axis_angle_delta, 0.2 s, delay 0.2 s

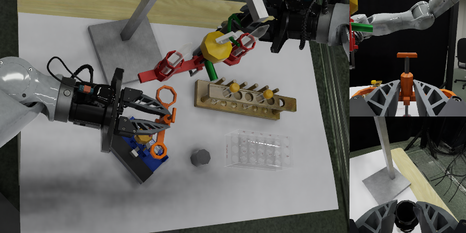R 533 -272 216, 35 68 -65, 89 -46 0, 28. L 312 -65 232, -24 -97 8, -97 24 0, 16. Camera 149 203 924, 22 -38 -90, -10 -93 37

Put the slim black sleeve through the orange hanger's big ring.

right position: 0.1 0.1 2.4; rotation: 0.51 -0.48 0.72 0.3; gripper: 0.0
left position: 0.0 0.0 0.0; rotation: -0.68 0.24 0.69 0.1; gripper: 0.0
